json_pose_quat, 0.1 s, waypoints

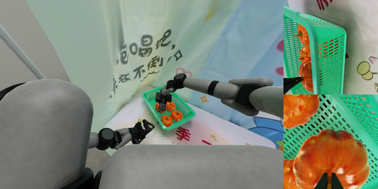R 506 -84 119, 0 -1 -100, 24 97 -1, 3. L 301 22 147, 36 -73 -58, -26 52 -81, 89. Base. Camera 66 61 686, 69 0 -72, 0 -100 1
{"right": {"position": [0.506, -0.084, 0.119], "rotation": [0.002, 0.122, 0.993, -0.003], "gripper": 0.003}, "left": {"position": [0.301, 0.022, 0.147], "rotation": [0.104, -0.205, 0.865, -0.447], "gripper": 0.089}, "base": [0.000, 0.000, 0.000]}

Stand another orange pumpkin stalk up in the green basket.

{"right": {"position": [0.507, -0.084, 0.117], "rotation": [0.002, 0.118, 0.993, -0.002], "gripper": 0.000}, "left": {"position": [0.300, 0.022, 0.146], "rotation": [0.101, -0.204, 0.866, -0.445], "gripper": 0.090}, "base": [0.000, 0.000, -0.002]}
